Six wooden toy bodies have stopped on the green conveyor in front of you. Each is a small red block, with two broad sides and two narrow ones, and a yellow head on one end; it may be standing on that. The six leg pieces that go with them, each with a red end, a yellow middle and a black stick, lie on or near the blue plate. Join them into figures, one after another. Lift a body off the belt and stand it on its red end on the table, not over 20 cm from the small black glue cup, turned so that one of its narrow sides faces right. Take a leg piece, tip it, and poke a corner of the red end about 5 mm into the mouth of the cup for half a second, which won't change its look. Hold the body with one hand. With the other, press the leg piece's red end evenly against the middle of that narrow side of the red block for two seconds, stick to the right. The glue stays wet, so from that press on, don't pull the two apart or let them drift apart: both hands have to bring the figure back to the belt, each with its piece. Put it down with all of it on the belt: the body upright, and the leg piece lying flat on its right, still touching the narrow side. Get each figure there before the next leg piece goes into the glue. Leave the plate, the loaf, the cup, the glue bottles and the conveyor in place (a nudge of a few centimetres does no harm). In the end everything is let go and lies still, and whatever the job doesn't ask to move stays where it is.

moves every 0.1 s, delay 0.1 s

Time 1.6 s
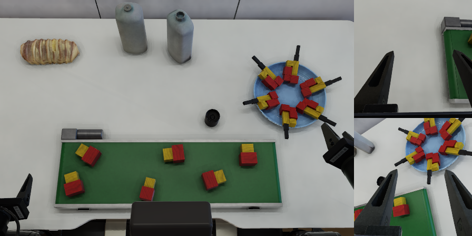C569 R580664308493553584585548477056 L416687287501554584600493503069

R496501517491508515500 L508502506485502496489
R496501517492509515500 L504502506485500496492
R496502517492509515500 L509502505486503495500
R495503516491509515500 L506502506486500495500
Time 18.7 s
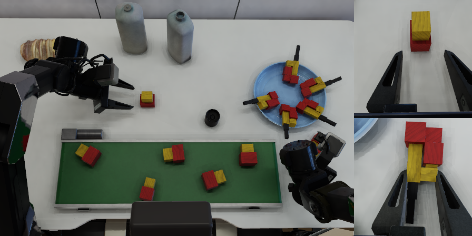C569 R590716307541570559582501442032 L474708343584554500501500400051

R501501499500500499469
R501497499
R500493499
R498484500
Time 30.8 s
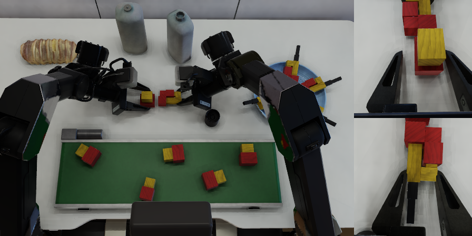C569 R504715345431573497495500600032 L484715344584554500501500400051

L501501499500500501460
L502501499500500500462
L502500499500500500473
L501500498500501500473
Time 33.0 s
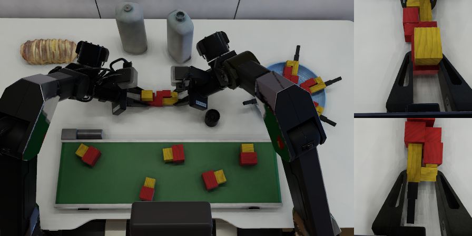C569 R502716345432573497496501600031 L484715344584554501501500400028

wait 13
R499495500 L501497500
R499491500 L501493500
R499484500 L501486499
R499477501 L500479500
R496469498 L497471497
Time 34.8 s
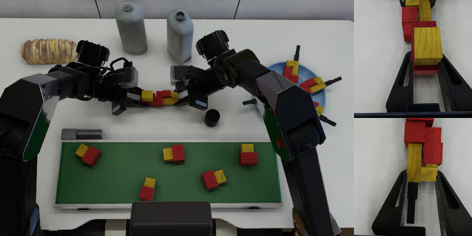C569 R502713344433574495496502600031 L485713344583555499501497400028

R493464494 L494466493
R487466486 L488468485
R482470480502499502490 L483471479
R478476473501498502490 L480476474
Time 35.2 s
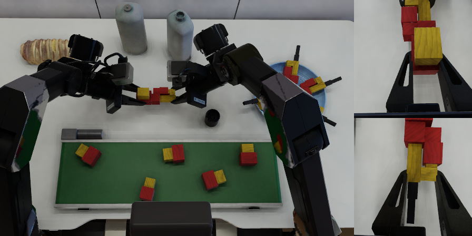C569 R498703339433574496497502600031 L481702339583555500501499400028

R477479471 L479479472
R477482471502499502490 L478481472
R476483471502499502490 L478482471
R476484470502498503490 L478484471
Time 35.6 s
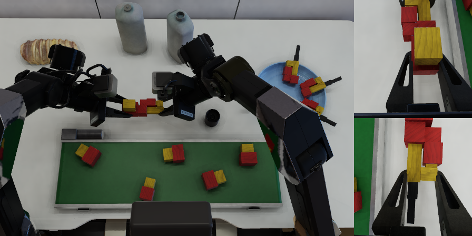C569 R490698328434575496497503600031 L473698328583555499500498400028

R476485470502498503490 L478485471
R476486470503498503490 L478486471
R475488470503499502490 L477488471
R475490469502499502490 L477490470
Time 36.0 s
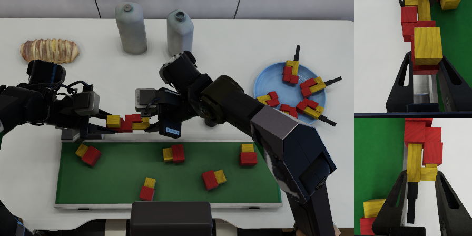C569 R483695318433574496497502600031 L466695318583555499500498400028

R475492469502498503490 L477492470
R475494470502498503490 L477494470
R475495470502498503490 L477495471
R475497470502498502490 L478497471
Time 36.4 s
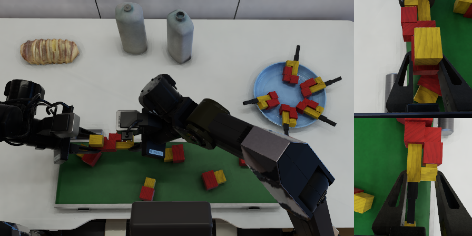C569 R474694305433574496497502600031 L457694304583556499499499400028

R476499471502499502490 L478499471
R477500472501499502490 L479501473
R478501475501499503490 L480502475500497499490
R480503479502498503490 L483506479499497499490
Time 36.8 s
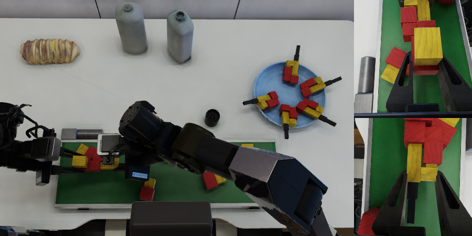C569 R466695294433574497497502600031 L449695293584555499498501400028

R483507481502498502490 L485509482499497500490
R486511486 L489513487498497499490
R489513491 L492515491498497499490
R493509495 L495511495498497499490
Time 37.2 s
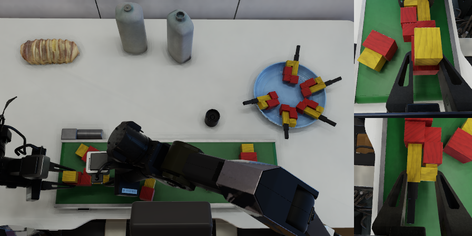C569 R462700288433574497496501600031 L445700287583555500499502400028

R495508498 L498510498498498499490
R496507499 L499509500
R496507500 L499509500
R496504500 L499505500
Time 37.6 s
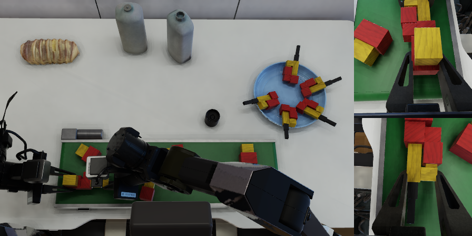C569 R461704287433574497496501600031 L444703287583555500499501400028

R496503499 L499505500
R497504500 L500506500
R497504500 L500506500
R497503500 L500505500
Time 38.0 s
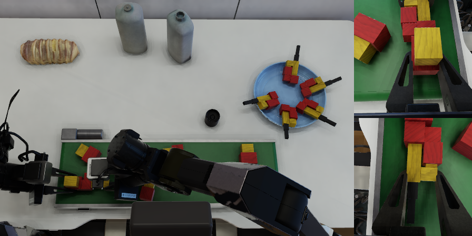C569 R461707287433574497496501600031 L444706287583555500499501400028

R497502500 L500504500
R497501500 L500503500
R496500500 L499502500
R496500500 L499502500
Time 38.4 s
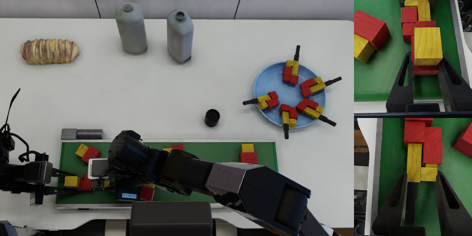C569 R461707287433574497496500600031 L444706287584554500500500400028

R496500500 L499502500
R496500500 L499502500
R496500500 L499502500
R497500500 L499502500
R497500500 L499502500
R498501500 L499502500
R500502500 L500502500
L500502500
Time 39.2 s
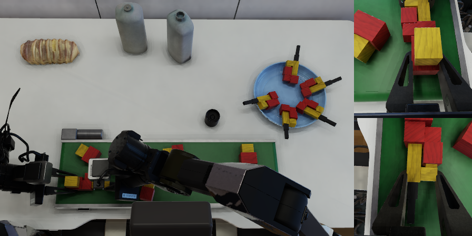C569 R461707287432574497496500600031 L444706287584554500500500400028

L499502500
R499501500500500501514 L499502500500499500515
R499501500500500501513 L499502500500499500515
R500502500500499500511 L499502500500499500512
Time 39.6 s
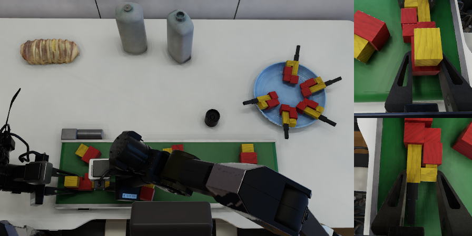C569 R460706287430572498496499600043 L445707286584554500500500400040

R504504501 L498501502
R504503502 L498501502
R502501502
hold
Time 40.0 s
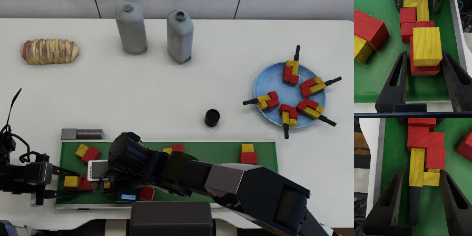C569 R460707287431572497495500600044 L444707286584554500500500400041

R505496501 L498499500
R509491501 L497498500
R517483506500502500500 L495497500
R523477510499503500500 L494497500
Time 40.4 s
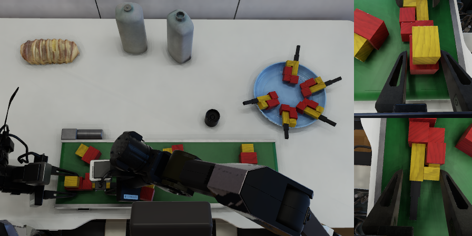C569 R463705287432573497495500600044 L444706286584554500500500400041

R523482521499507499511 L492496501
R521489530499511498511 L491495501
R519495533498512498506 L491495501
R519497535498513498500 L490494501
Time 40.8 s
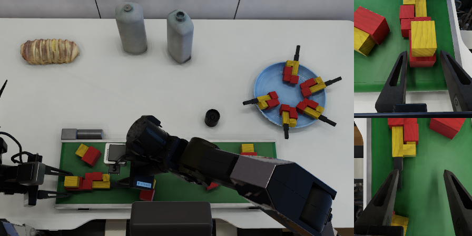C569 R472700296433575502507503600054 L441704286584554500500500400041

R519498536499514498500 L489493501
R519498536499514498500 L488493502
R512498523499508499500 L492495502
R513499523499508499500 L492496504500502501508
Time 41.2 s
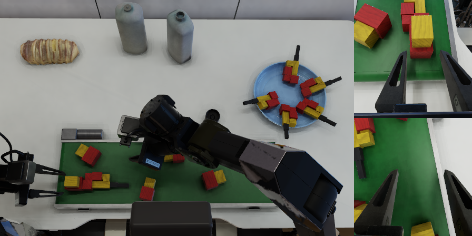C569 R478700309437576512523504597054 L437702286584554501501500400041

R518500528498511498500 L491494506501504501508
R523500534498514497500 L490493509501504500505
R515499523499509498500 L493496506
R515500521499509499500 L498500507501504500508
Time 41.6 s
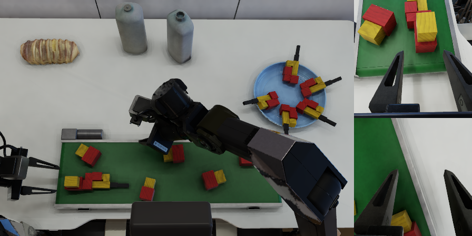C569 R484700317440578518535505594054 L434700288584554498496502400049

R520500526498511498500 L502501509502506500507
R526500532498513497500 L504501512502508500500
R517500522499509499500 L503500508501506499500
R518500519499509499500 L503500508501505499500
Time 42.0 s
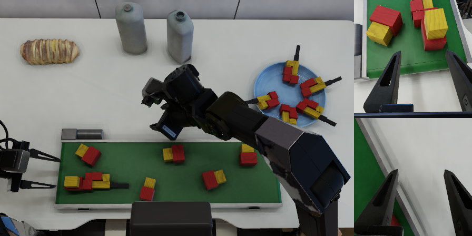C569 R492700328445580524548506587054 L434700292584555493488505401055

R523500523498511498500 L504500509502506499500
R529500528497514498500 L504501512503508500500
R519499520499509499500 L503501507501505500500
R520500517499509499500 L503501507501505500500
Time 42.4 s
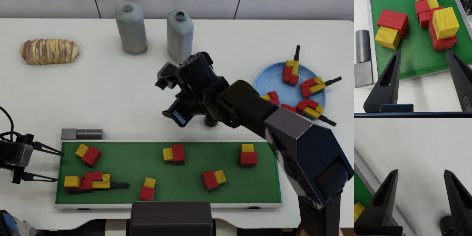C569 R500700335450582529559508580054 L435700295583555489482508402055

R526500520498511498500 L504500509502507500500
R532500525498513498500 L504501512503508500500
R521499518499509499500 L503501508501505500500
R521500515498509499500 L503501507501505500500
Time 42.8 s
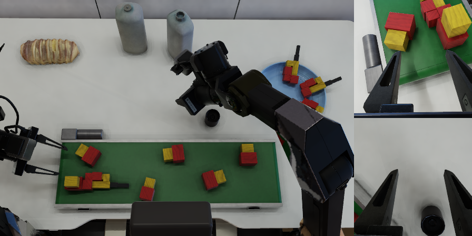C569 R510700343457584534571508570054 L437700299582555484474512404055

R527500518498511499500 L503501509502507499500
R534500522498514498500 L504501511502508500500
R523500515499509498500 L503502507500505500500
R522500513499508499500 L503502507501506500500
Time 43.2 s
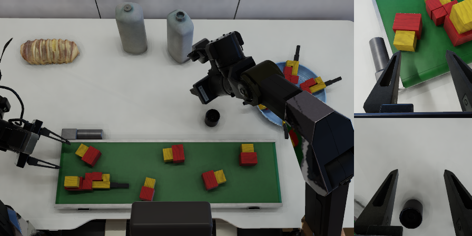C569 R520700349464585537580508559054 L438700303581555480467515407055

R529500515498511499500 L503501509502507500500
R537500518498514498500 L504502512502508500500
R524499512499509499500 L503502507501505500500
R523499510498509499500 L503502507501505500500
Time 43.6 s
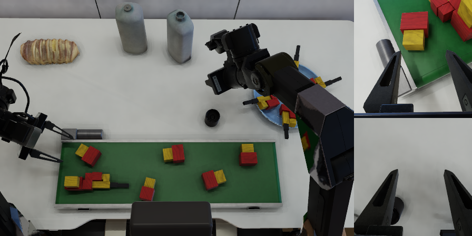C569 R530700354470587540587508548054 L439700307580555475460518410055

R530500512498512499500 L503501508502506500500
R538500515498514499500 L503501510502506500500
R525500509498509499500 L502502505500504501500
R525499508499509499500 L502502503500503501500
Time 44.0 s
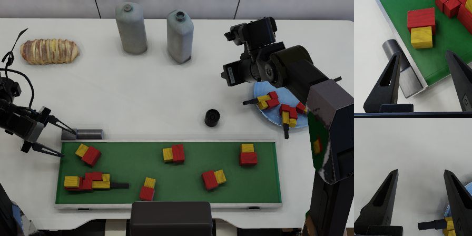C569 R541700358477588541594508534054 L439701309578556472455520413055

R530499508498511499500 L502500503501503500500
R539499510498513498500 L502500503501503500500
R526499508499509499500
R525500505498509499500
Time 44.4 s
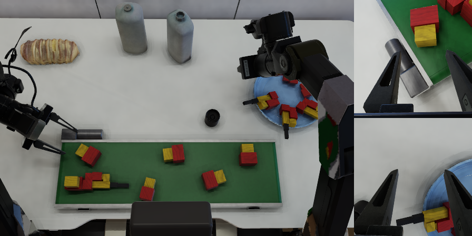C569 R552699361484589542597507521054 L440701311577556471453521414055

R532500505498511499500
R540500507498514499500
R527500504499509499500
R524500502499508499500
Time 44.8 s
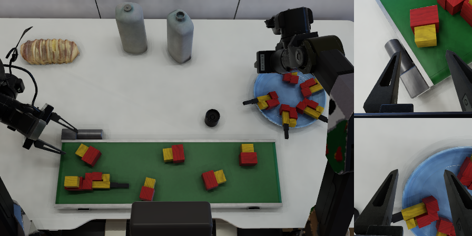C569 R564699363491591541600507507054 L440701310577556470452520415055

R526499501498509499500
R529499501498510499500
R525499502499509499500
R518500501499506500500
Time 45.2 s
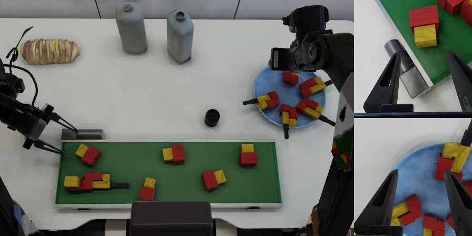C569 R572699363497592540600505496054 L440701310577557470452520415055

R514500501499505500500
R513500500499505499500
R511500500499504499500
R510500500500503500500
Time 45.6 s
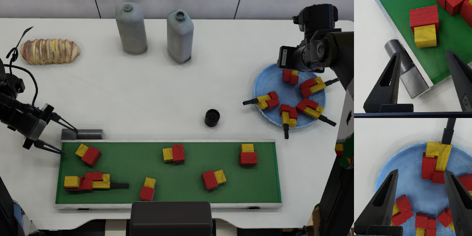C569 R577699363499592539599505490054 L440701310577557470452520415055

R510500500500503500500
R510500500499504500500
R509500500499504500500
R506499501
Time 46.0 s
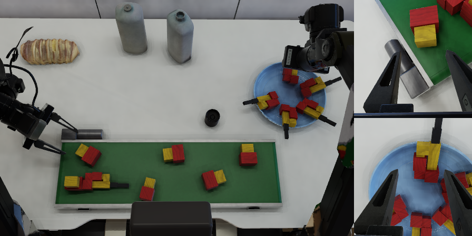C569 R580699363501592538599505486054 L440701310577557470452520415055

R503500500
R502500500
R502500500
hold
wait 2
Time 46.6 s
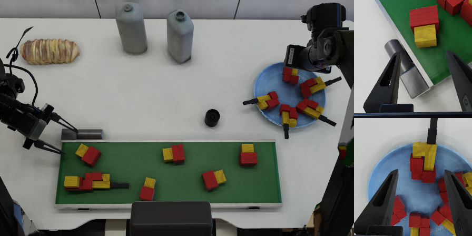C569 R581699363501593538599505485054 L440701310577557470452520415055

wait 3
R500506500498500499500 L503502498497500501500
R500513500496500499500 L506505495495500503500
R498520500494500499500 L510508493493500504500
R498522500493500499500 L512509492492500504500
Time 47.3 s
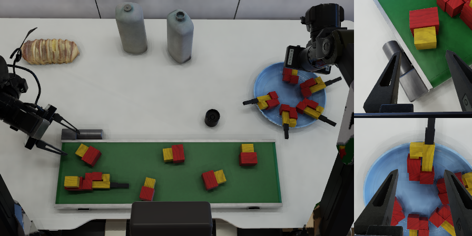C569 R581703363503594534599503484054 L442702309575557467452514414055

R498520501494500499500 L511508493493500504500
R499518503494500500500 L509508494493500503500
R499514503495500500500 L508507495495500503500
R499512504496500499500 L507507496495500502500
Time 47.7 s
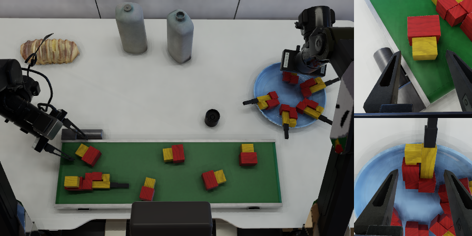C569 R582710364504596526599501483054 L445705307573557462452503412055

R498508502 L505505497497500501500
R498506502 L504504498
R498503501 L502502499
R498501501
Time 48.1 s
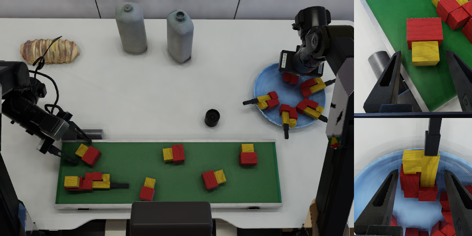C569 R582712364505597524599500483054 L447706306572557460451500413055

R498500501500500500460 L501500500500499500460
R498500501500500500460 L501500500500499500460
R498500501500499500461 L501500500500500500460
R498500500500499500466 L500500500500500500473
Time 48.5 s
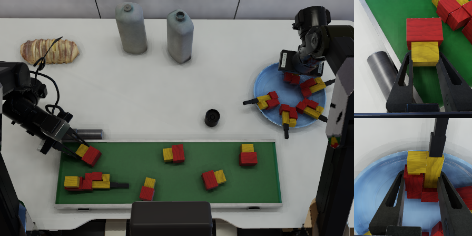C569 R582713364505597524598500482035 L447707306572557460451500413028

R498500500500500500466 L500500500500500500473
R499500500500500500466 L500500500500500500473
R499496500 L500494500
R500493500 L500488500
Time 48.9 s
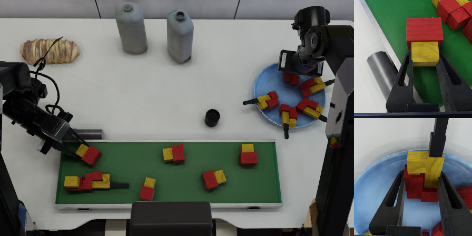C569 R582712364505597524598500483035 L447707306572557460451499413028

R500485500 L503480503503501501490
R499479499 L505474506506503503490
R499472494500504501490 L510478510511506506490
R499469488499508502490 L513485514515509508490
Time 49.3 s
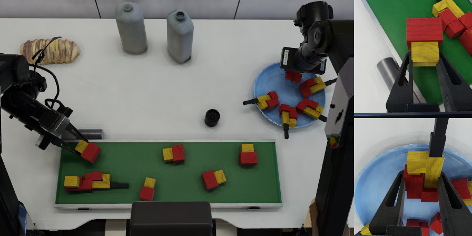C569 R581706363505597522598500480035 L449699308568562461449502414028

R500468482499511503490 L516491515517510509490
R500470478499513503490 L516493516517510509490
R499474474498514503490 L516494516517510508490
R499478474498514503490 L517495517517510508490
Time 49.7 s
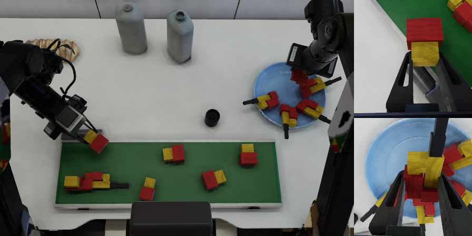C569 R582696354505598518593503462035 L454697314554578468437512423028

R499482473498514503490 L517496517517510509490
R499484472497514504490 L517496516517510509490
R499487471497513504490 L517497516516510508490
R499490472497514503490 L517498517516510508490
